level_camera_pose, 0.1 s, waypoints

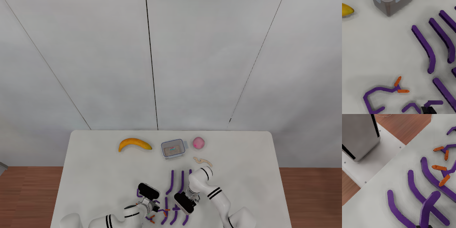R 84 1290 231, -15 98 -16, -72 0 70, 12. L -74 1290 233, 18 93 32, 87 0 -50, 5. Camera 1351, 1 87 50, 100 -1 0
R521823308485598484428500570012 L481822308518593532587500450005

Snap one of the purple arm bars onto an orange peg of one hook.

R521823308485598485428500569000 L481822308518593532587500451000
